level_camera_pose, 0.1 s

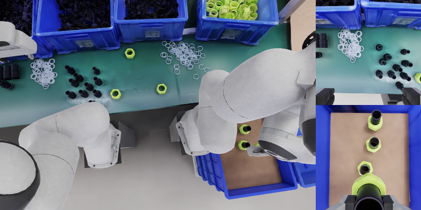R 470 786 -13, 1 100 0, 99 -1 13, 29. L -501 561 301, 0 100 0, 99 0 15, 78. Camera 865, 0 97 23, 100 0 0
R617697247501600500599499513029 L375640325500600500599500515078

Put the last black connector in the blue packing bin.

R615701237500600500599500513018
